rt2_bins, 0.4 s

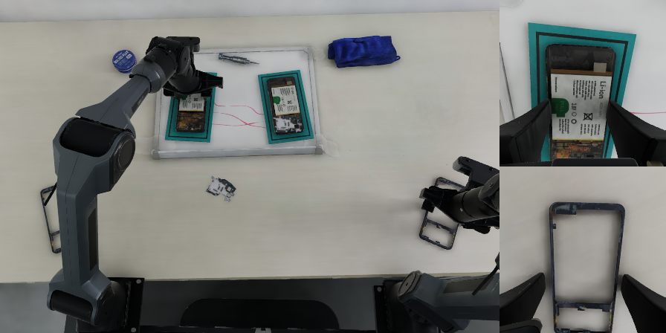R 187 -425 11, 9 -4 -99, -41 -91 0, 84. L 475 153 27, 11 0 -99, -2 -100 0, 60. Camera -2 1 847, 33 1 -94, 1 -100 -1

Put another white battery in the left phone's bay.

0 128 128 128 128 128 128 40 128 129 128 127 126 128 67
